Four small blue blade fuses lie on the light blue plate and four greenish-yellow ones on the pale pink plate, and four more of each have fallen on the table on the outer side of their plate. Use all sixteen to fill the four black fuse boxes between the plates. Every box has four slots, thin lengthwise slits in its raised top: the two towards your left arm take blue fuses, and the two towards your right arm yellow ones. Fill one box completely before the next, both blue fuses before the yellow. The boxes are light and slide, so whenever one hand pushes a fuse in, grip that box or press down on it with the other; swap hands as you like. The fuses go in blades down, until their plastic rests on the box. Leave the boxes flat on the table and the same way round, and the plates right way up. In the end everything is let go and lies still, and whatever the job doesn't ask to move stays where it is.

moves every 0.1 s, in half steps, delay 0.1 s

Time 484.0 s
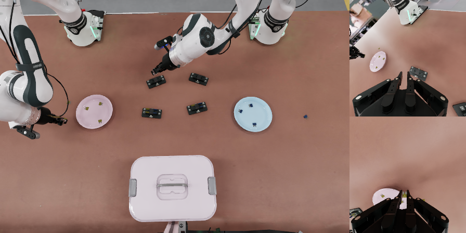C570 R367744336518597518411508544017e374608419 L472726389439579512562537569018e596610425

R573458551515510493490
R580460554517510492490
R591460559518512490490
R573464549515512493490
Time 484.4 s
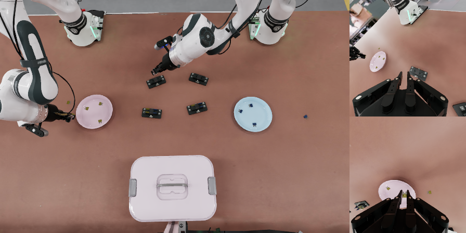C570 R378741342523594525412509546017e375607420 L472726389439579512562537569018e596610425

R575466551517512492490
R580466554518512490490
R589464558520512489490
R570468548515510493490
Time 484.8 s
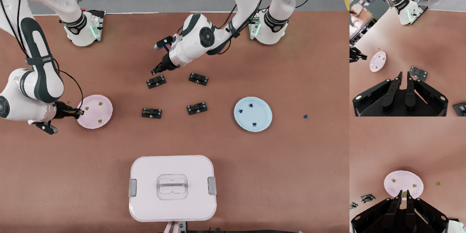C570 R389740347528591531414510550017e377607421 L472726389439579512562537569018e596610425

R574468547515510495490
R579466550517510492490
R590466556521512491490
R570468548517510494490
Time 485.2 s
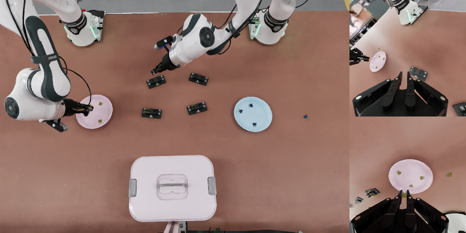C570 R401739351533587536415511552017e378607421 L472726389439579512562537569018e596610425

R570468548517510494490
R574470549519510494490
R586470553521510493490
R567474544518508496490
